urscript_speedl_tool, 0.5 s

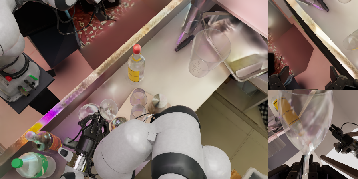R -120 945 238, 34 0 94, -77 -57 28, 12. L -114 910 660, 30 95 14, 10 11 -99, 86. Camera 1213, 0 95 32, 100 0 0

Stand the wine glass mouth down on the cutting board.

speedl(in_tool([-0.036, -0.061, -0.009, 0.21, -0.10, -0.89]), a=5) # right
rq_move(254) # right
speedl(in_tool([0.000, 0.000, 0.000, 0.00, 0.00, 0.00]), a=5) # left
rq_move(10) # left
